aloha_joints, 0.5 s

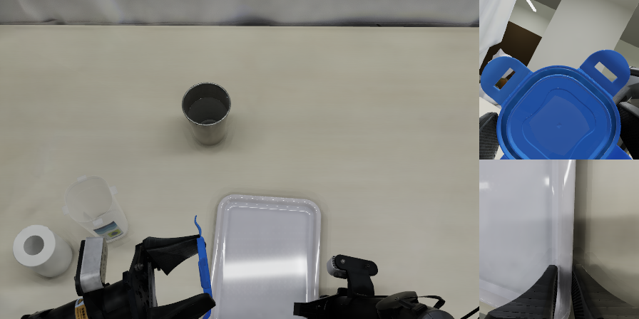R joints 29 83 -8 95 16 -58, 125 -150 26, 13 42 -90, -4 -90 -43, 11. L joints -53 58 -9 17 -62 -45, 132 37 334, 37 -89 25, -83 -19 53, 87. Camera 16 -19 994, 37 1 -93, 3 -100 0
[-0.921, 1.010, -0.166, 0.302, -1.078, -0.781, 0.88, 0.514, 1.457, -0.135, 1.655, 0.287, -1.010, 0.11]

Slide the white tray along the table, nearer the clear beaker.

[-0.916, 1.014, -0.176, 0.313, -1.101, -0.784, 0.61, 0.513, 1.453, -0.137, 1.593, 0.276, -0.979, 0.00]
